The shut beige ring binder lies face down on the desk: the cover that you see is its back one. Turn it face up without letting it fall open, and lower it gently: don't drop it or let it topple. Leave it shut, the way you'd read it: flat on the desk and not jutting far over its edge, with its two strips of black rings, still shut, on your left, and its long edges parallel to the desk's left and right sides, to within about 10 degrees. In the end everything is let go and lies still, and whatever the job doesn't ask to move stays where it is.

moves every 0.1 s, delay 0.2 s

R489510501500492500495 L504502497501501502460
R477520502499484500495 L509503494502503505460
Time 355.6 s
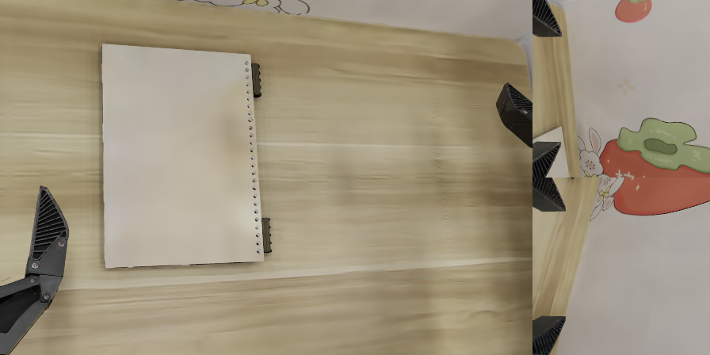C564 R630622320472557577593497536108e637612196 L491625280505527596600501494108e492573140

R473529501498481500491 L517508488503505509460e476492499
R473528502498480499493 L522511484504507512460e468492501
R474529501498480499490e528488510 L530516480504509513475
R474527502499480500493e526490515 L529516480504508513484
R474528501498480500491 L529516481504508514494e486502504
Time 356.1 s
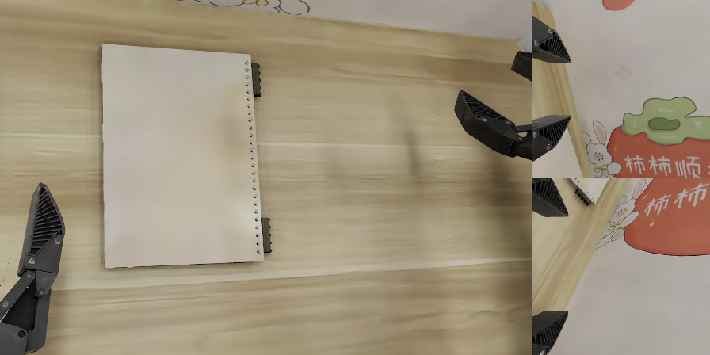C564 R618631322451557566579497561099e644608197 L498627275509521597598517487057e485571141

R473527503498481500493 L529516483505508514500e483505505
R473525504499480499491 L532516484505510514500
R473526504500480499493 L531517485505509514500
R474525504500481500490 L530517486506508514500
R473525504499481500493 L530518486506508513500e497512506
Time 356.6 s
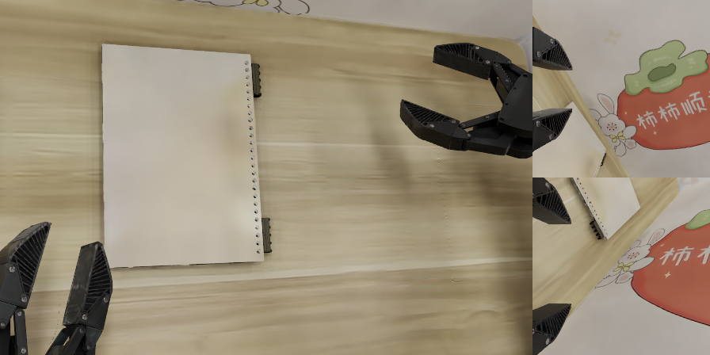C564 R604644323432558544553498585087e654605207 L513635266519516597587543476046e481573142

R484515504499488499495 L518511492503505508500e493507505
R484514505500488499493 L519512493502505508500
R479519503500484500495 L525515490505506512500
R484514504500489500500 L518513493503504508500
R486512505500490500493 L516512495502504507500e497508505
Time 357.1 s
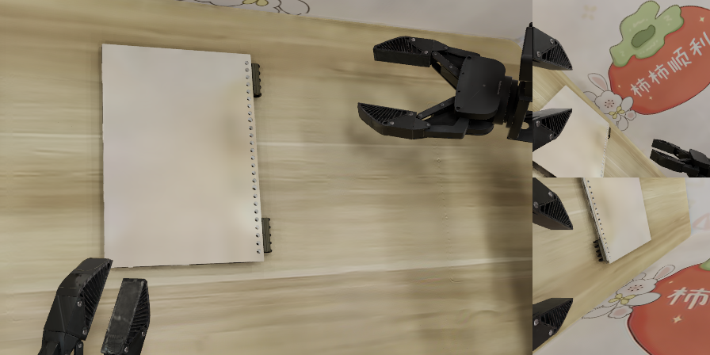C564 R593655324422559522527499596077e656605222 L525641260528512595573562471046e481577144

R484514503500488500494 L518511494503505508500e496508505
R483515504500488500500 L519512493503505508500
R489507504500493500500 L510507497502502504500
R491506504500495500495 L505504499501501502500
R491507502500494500495 L504503499
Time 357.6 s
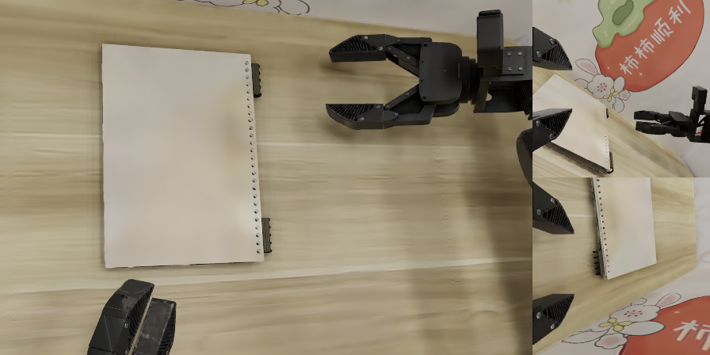C564 R586662325420559506508500600070e652607235 L533647256533510594561573470046e482581146

R490507502500494500500 L504503499500501502500e494502503
R492505503500495500500 L504503499e493502503
R494504502500496500500 L504501499501501501500
R495504502500496500500 L504501500
R495504501500496500500 L503502499501501502500
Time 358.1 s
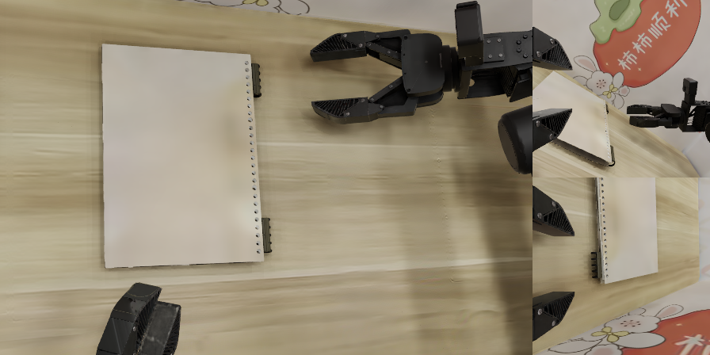C564 R582665326419559499498500600065e648607242 L535649256534511593559575470046e481582146

R494503502500497500500 L502502499
R495503501500497500500 L502502500
R496501501
hold
hold
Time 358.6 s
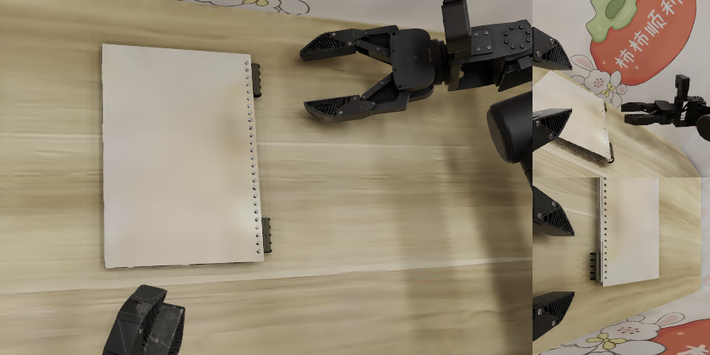C564 R580667326420559494493500600065e646607246 L536649255535510593557576470046e481583147

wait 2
R488501499
R478501499
R475500498
R480499499
R485501499500500500493
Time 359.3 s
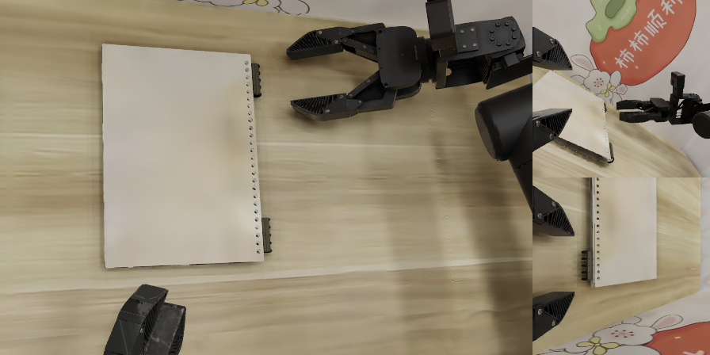C564 R576668326420559493492501600065e644608246 L537649256535510593557576470046e481583147

R488503500500500500493
R491504500500500501495
R493503500
R494503500
R496501500
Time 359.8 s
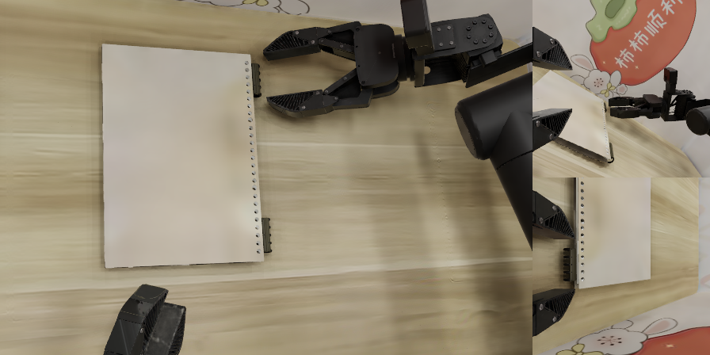C564 R569669326420559493492501600059e641609247 L537649256535510593557576470046e481583147

R496501500500500500495
R495502500501500500495
R493502500
R496501499500500500482
R499500499500500500482
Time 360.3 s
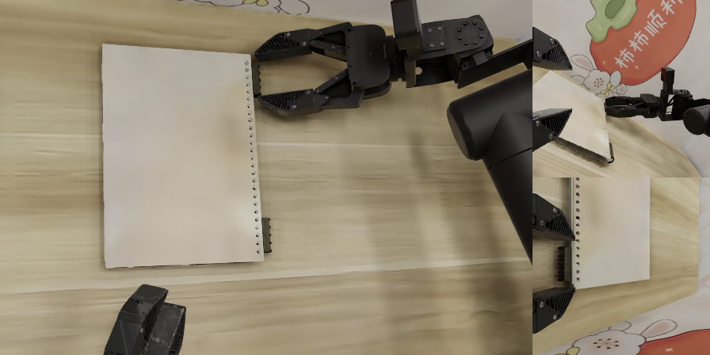C564 R566670326419559494492500600055e639610247 L537649256535510593557576470046e481583147

R500500500500500500482
R500500500500500500482
R500500500500500500482
R500500500500500500491
R500500500500500500491
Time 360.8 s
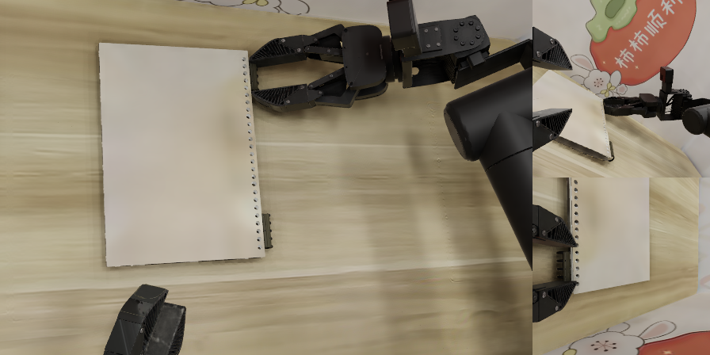C564 R565670325419559493492500600041e639610247 L537649256535510593557576470046e481583147

R500500500500500500491
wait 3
R506498499500503498490
R511495497500505497490
R521490493500509494490
R527487490500513493490
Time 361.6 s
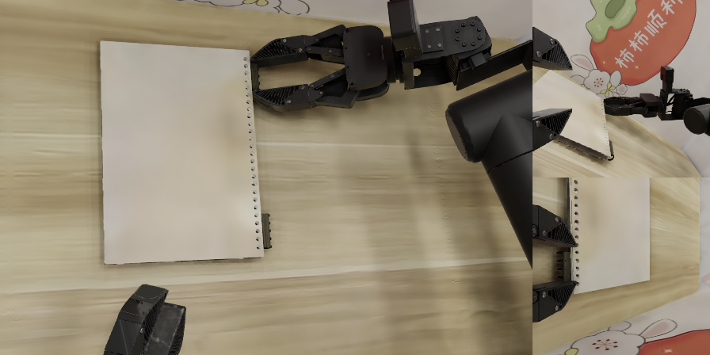C564 R566669325420560495494500600041e641610245 L537649256535510593557576470046e481583147

R530485485500514492490
R531485482499514491490
R529484481499515491490
R528484481499515492490 Le494500502
R525485478498515492490 Le494500502
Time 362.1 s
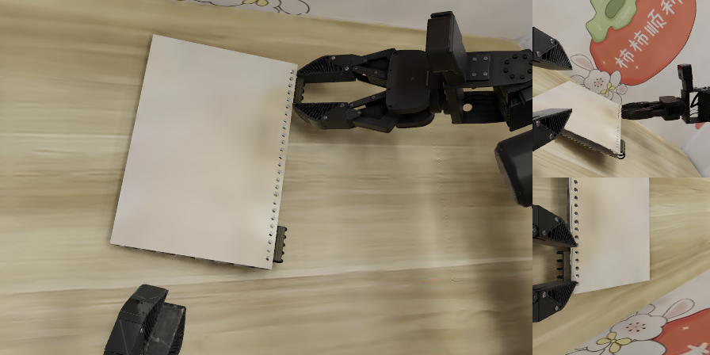C564 R580663320431571513518501598041e651608229 L537649256535510593557576470046e481583147

R525485478498515492490
R522484477497514492490
R521485478496514492490
R517485480497513493490 L513505500502504505500
R514487481497512494490 L527511501504507510500
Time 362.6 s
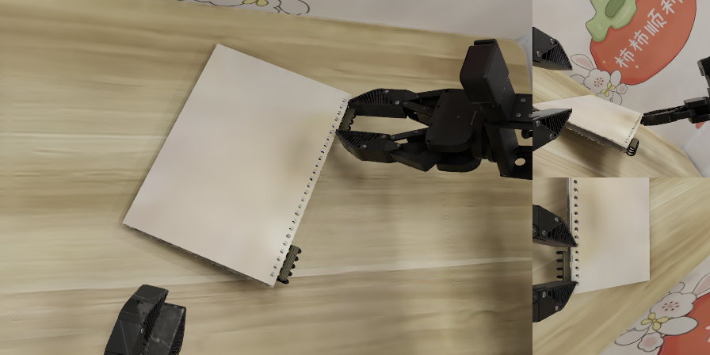C564 R593656310448581526545501589041e655606215 L537649255535510593557576470046e480583148

R508491486498508496490 L524511502504505509500
R504493490499505498490 L525511502504505508500
R504495492499504498490 L530513501505507511500
R503496494499503498490 L524510502503505508500
R500497497 L516506513501502503500e501515511
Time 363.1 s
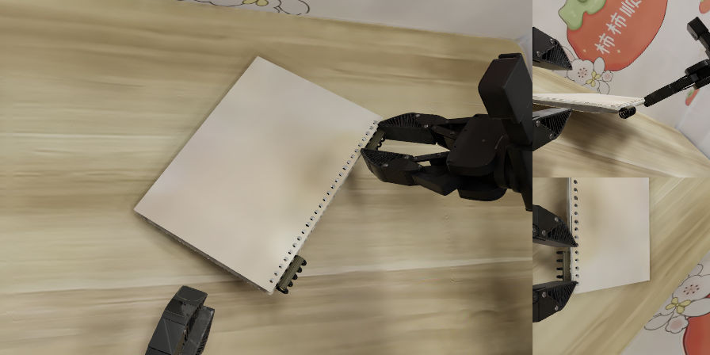C564 R599652302459586530559500581041e656605213 L548654255543509590542586471046e484588150

R499498500 L512504521e499517514
L511502523
Re494504497 L509502519
Re494504497 L507502515
R498500499 L505502512
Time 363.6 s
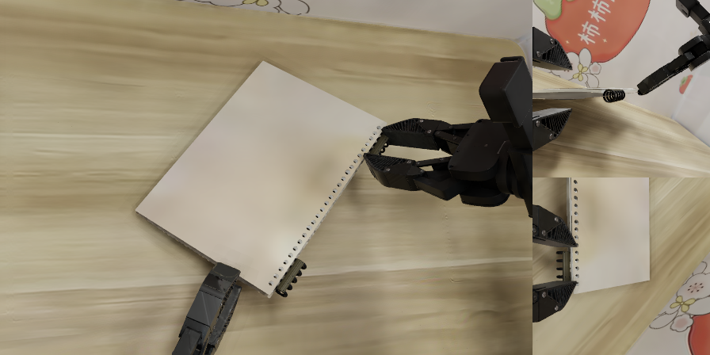C564 R599651301461587530561500579041e656605214 L556656263545509589537589472046e486595155

L504502509e494509510
L503502508e491508510
L504501505
L504501504
L503502504
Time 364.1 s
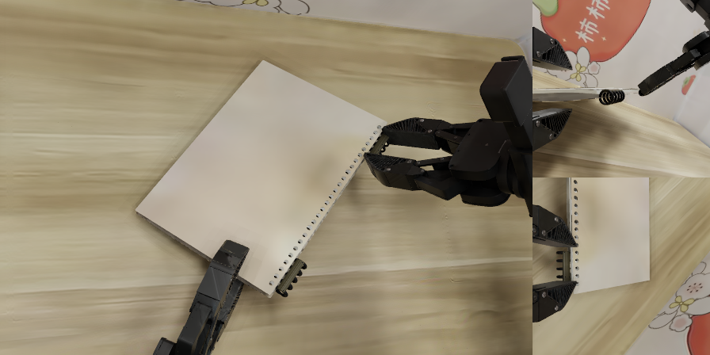C564 R599651301461587530561500580041e655606213 L558657268545509589537589472046e486599158

Re493505497 L503502505
Re492505496 L502502505e494506508
R499502499 L501502503500500500460e493504506
L501501501500500500460
L501501499500500500463
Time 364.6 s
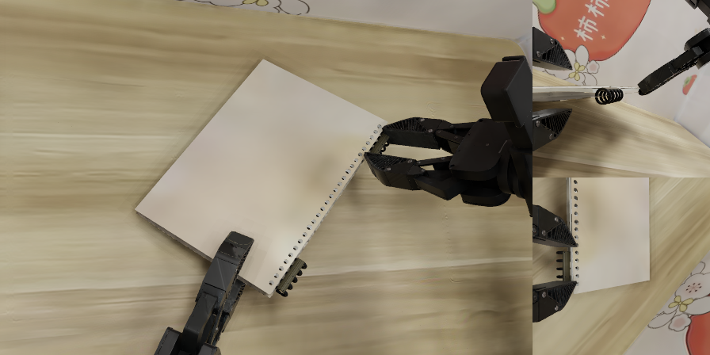C564 R599651301461587530561500580041e653607212 L560657270545509589537589472042e486601160

L500499500500500500483
L500499500500500500486
L500499500500500500486
L500499500500500500486
hold
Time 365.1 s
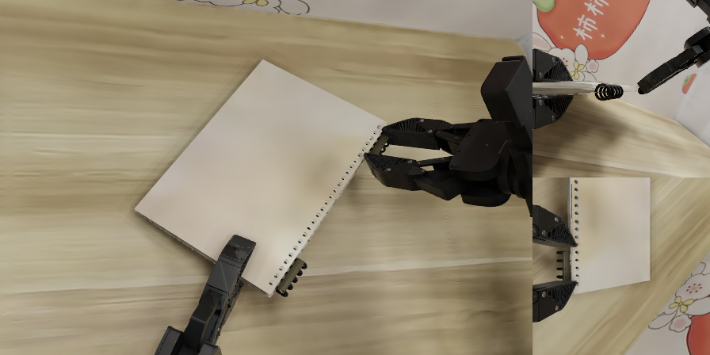C564 R599651301461587530560500580041e653607212 L560658270545510589537589472015e486601161

hold
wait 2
R500501500500500500518
R500501500500500500518
R500500500499500500515
R499499499499500501506
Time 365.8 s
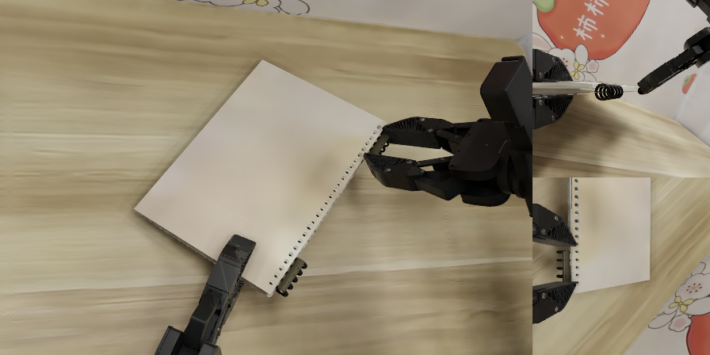C564 R599651301461587530560500580047e653607212 L560657270545510589537589472015e486601161

hold
hold
hold
hold
R508491494
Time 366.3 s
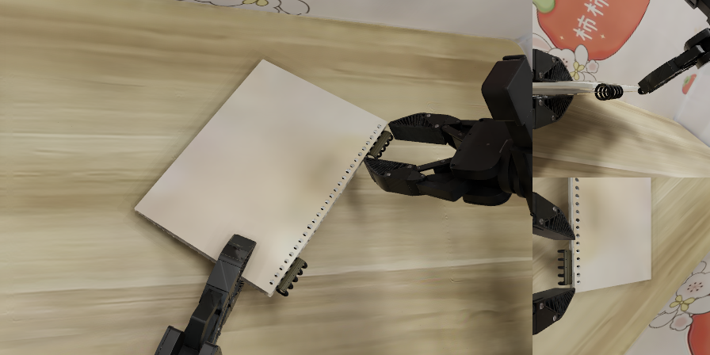C564 R599651301461587530561500579057e653607212 L560657270545510589537589472015e485601161

R517482488
R528485493 L497495502499499498490
R533492500500501501500 L495489505497498495490
R537496504500501502500e497497478 L491481509494497490490
R538497504e496498481 L487476512491496487490e488493496
R538497504500502502500 L485474513491496485490e487492496
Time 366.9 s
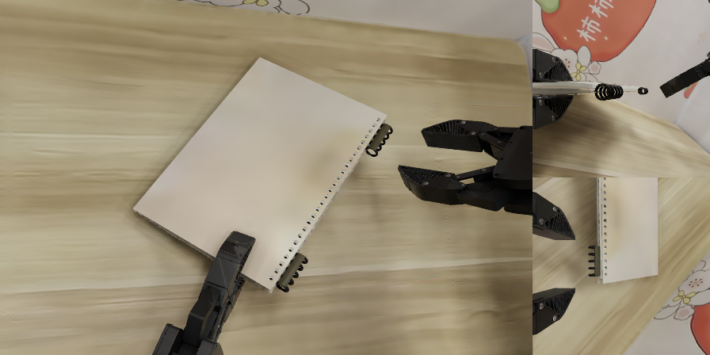C564 R609645299458586529559502580057e656604206 L559655271544511589542585469015e485600160

R536495505 L486474513491496484490
R524498503 L486478512491495484490
R510499502 L485481511491495484490
L486484510491495483490
L485484510491495484490
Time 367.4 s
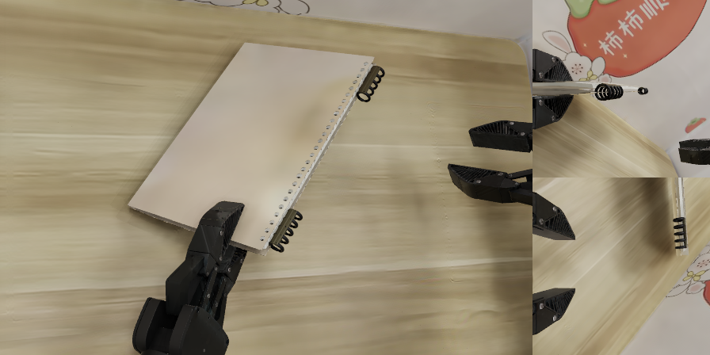C564 R623643300457585530561503580057e655603200 L552644277540517590566563459015e482596157

L486485509491495484490
L485486508491495484490
L485488506492495483490e498495496
L485489506492494483490e497495497
L487492504492494484490
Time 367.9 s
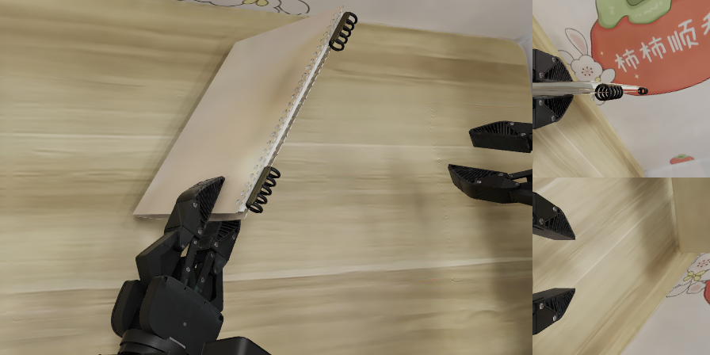C564 R623643300457585530561503579057e655603200 L545638282538521590584532457015e483593154

L488492503492495484490
L487494502492495484490
L486494502492494484490
L487495501493493483490e498494496
L487495500493493483490e495495497
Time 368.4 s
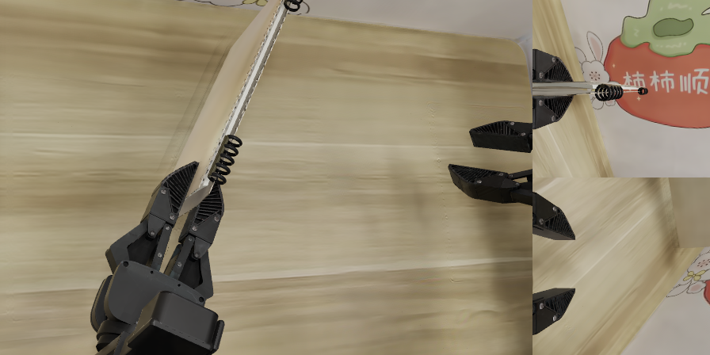C564 R623643300457585530561503579057e655603200 L539635283536525590593498463015e483590151

L488497499493494483490
L488498498494494483490
L488500497494493484490
L488501497494493483490e496494497
L489502496494493483490e493494498
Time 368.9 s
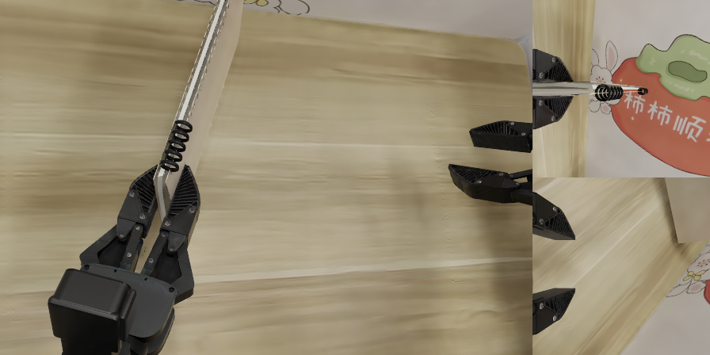C564 R623643300457585530561503579057e655603200 L533635282533527590591465477015e484587149

L489503495494493484490
L489505493494493483490
L489505492495493483490
L488507491495492483490e496493497
L489508491495491483490e493494498
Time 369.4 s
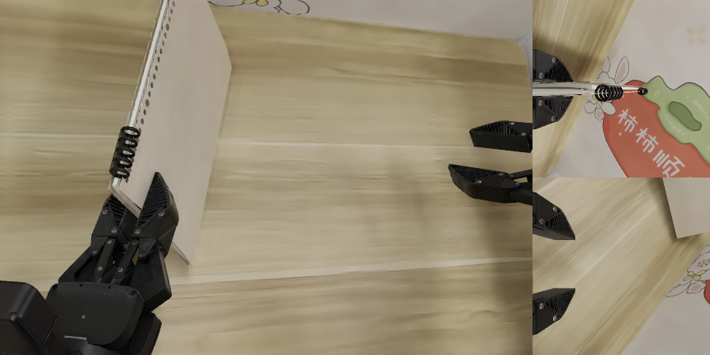C564 R623643300457585530561503579057e655603200 L528637280531529591577436495015e484584147

L491509490496492483490
L493509489496492483490
L491510488496491484490
L490510488496491483490e497493497
L490512486496491483490e494494498
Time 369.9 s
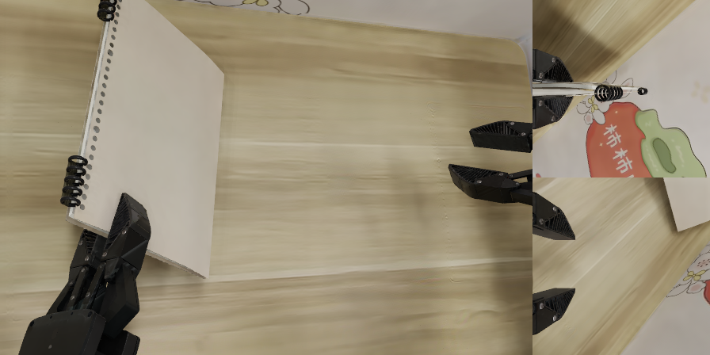C564 R623643300457585530561503579057e655603200 L524641275526529592556418511015e484581145

L493513486497491484490
L493514485497491484490
L493512487497491485490e498496499
L494508491498494490490e493498500
L498506492499496493490
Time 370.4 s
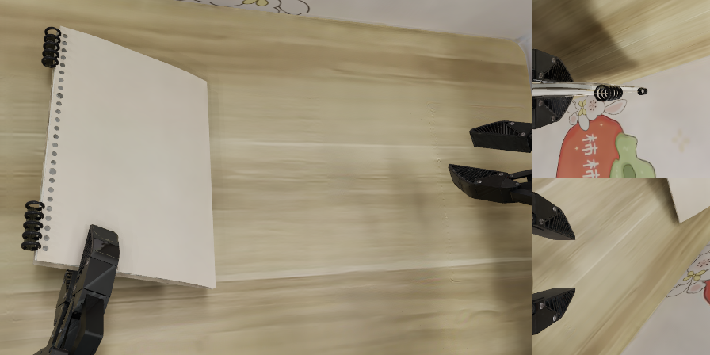C564 R623643300457585530561503579057e655603200 L519648268518530594523406526015e485577143

L498505493500496493490
L497505493500495493490
L497503495500496495490
L498503496500497495490e491500502
L498502496500497495490e489501502
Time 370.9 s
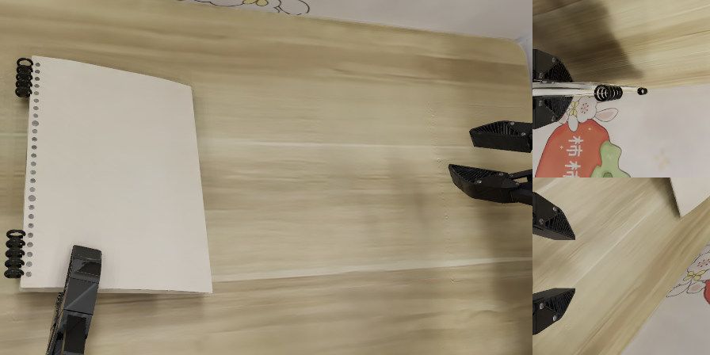C564 R623643300457585530561503579057e655603200 L517651264514531594507405530015e485576143

L500502496500498496490
L499501497500498496490
L499501498
hold
hold
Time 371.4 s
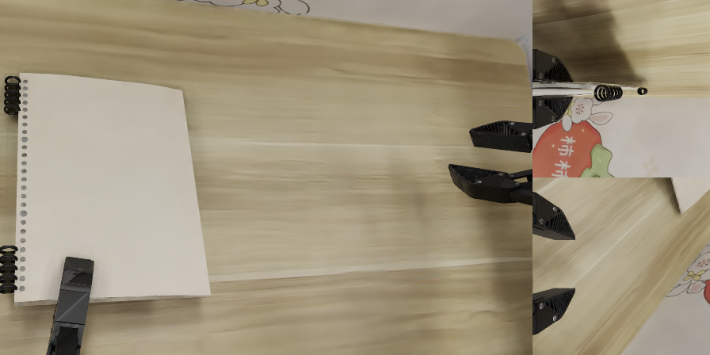C564 R623643300457585530561503579057e655603200 L516653262512531594499405532015e483576143

L500498501
L500498501
hold
hold
hold
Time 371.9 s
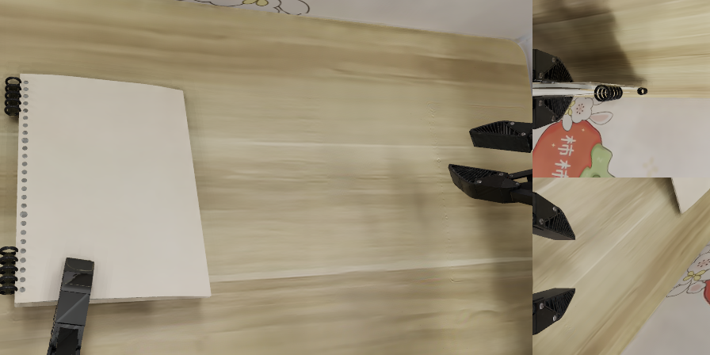C564 R623643300457585530561503579057e655603200 L516653262512531594498405531015e483576143

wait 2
L500503500
L500506500
L500503496499499501514
L501499492498499502512
L502503494495499502524e497496499
L501508498493500501517e494500501
L502510501490501501520
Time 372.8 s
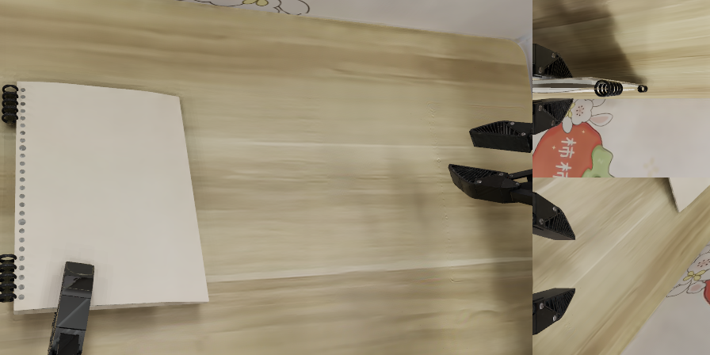C564 R623643300457585530561503579057e655603200 L516654260511533594500406533025e483576143

L502512500487500502512
L502513498486500502509
L502514497485500502500
L502512496485501502500
L503509496486501502500e497506503
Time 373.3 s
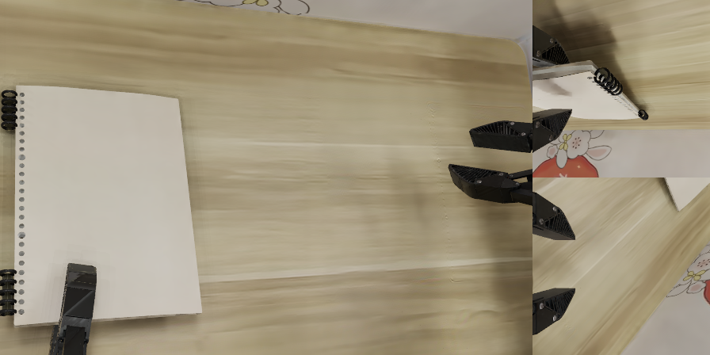C564 R623643300457585530561503579057e655603200 L516661259510551586504414551048e483576143

L503506494489500501500
L502503494491500501500
L502503491493500501500
L502500490495499500500
L502501490496499499500
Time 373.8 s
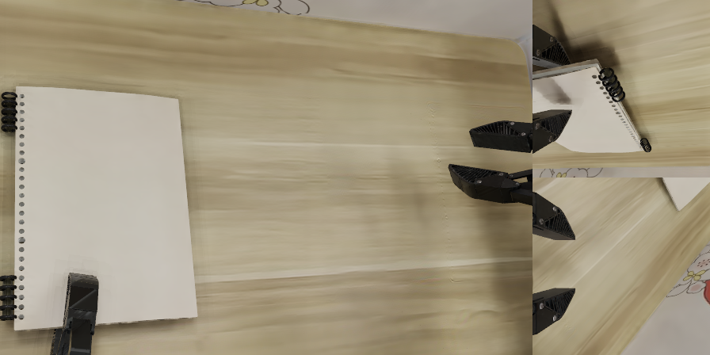C564 R623643300457585530561503579057e655603200 L517666255508570571508429570049e483577144

L501500492e494496500
L501501492e493496500
L502500491
L502501490
L502501491
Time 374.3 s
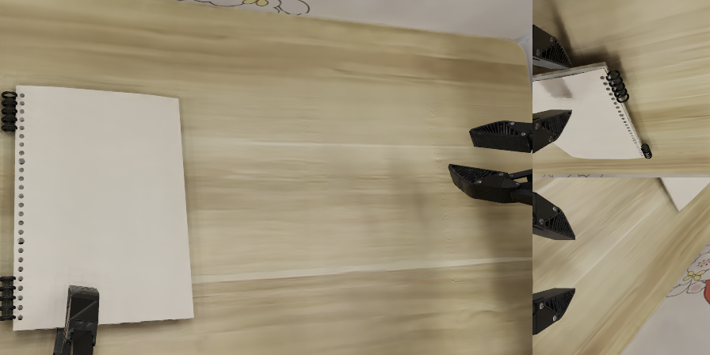C564 R623643300457585530561503579057e655603200 L517666252508573568508431572049e482575143

L501502493
L501502496
L500502497
L500502497
L500502497
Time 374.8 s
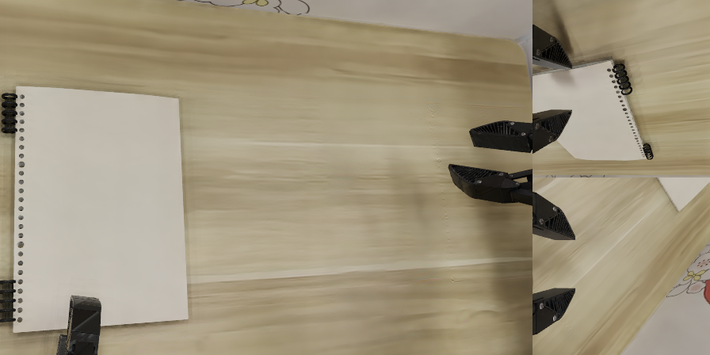C564 R623643300457585530561503579057e655603200 L518665250508572568508431572049e481573142

L500502497
L500501498
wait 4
L501493493502500500500
L502486486504500500500
L503478482507500499500
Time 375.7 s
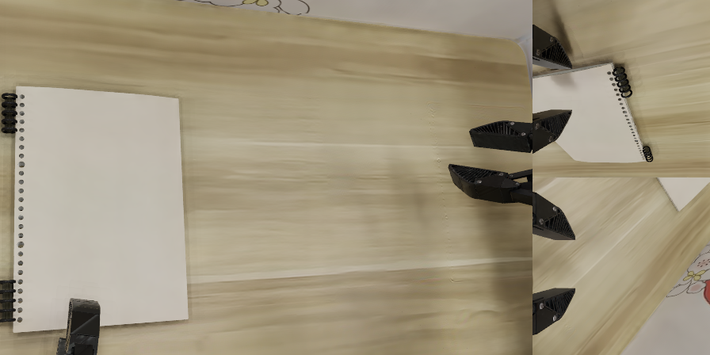C564 R623643300457585530561503579057e655603200 L518665249508572568507431572049e481572142

L502472484510500499500
L502470486511501499500
L502470489511501499500
L501483494506500500500
L500496497
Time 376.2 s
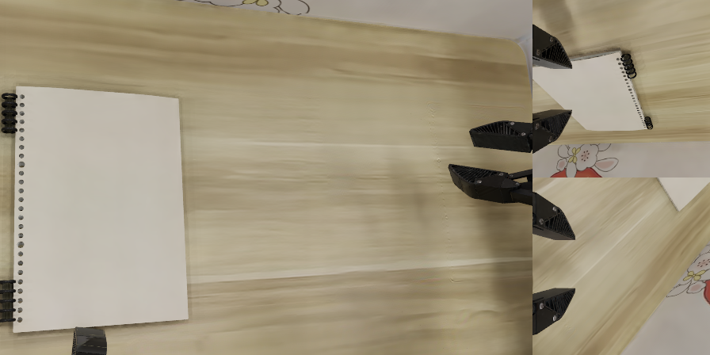C564 R623643300457585530561503579057e655603200 L518652243509559580506420559049e478560139

hold
hold
hold
hold
hold
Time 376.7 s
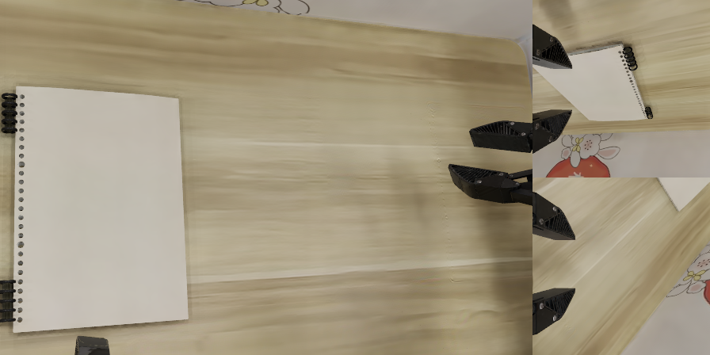C564 R623643300457585530561503579057e655603200 L518650242509557582506418557049e477556139

hold
hold
hold
hold
hold
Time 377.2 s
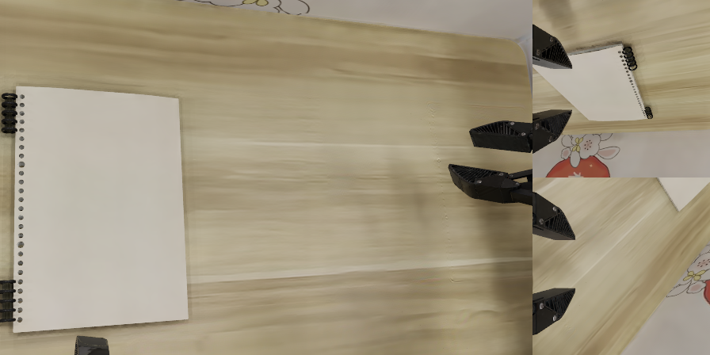C564 R623643300457585530561503579057e655603200 L518650242509557582506418557049e477556139

hold
hold
hold
hold
hold
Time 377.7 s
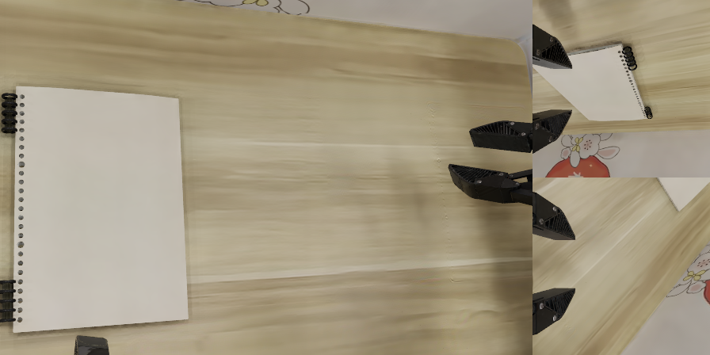C564 R623643300457585530561503579057e655603200 L518650242509557582506418557049e477556139

done
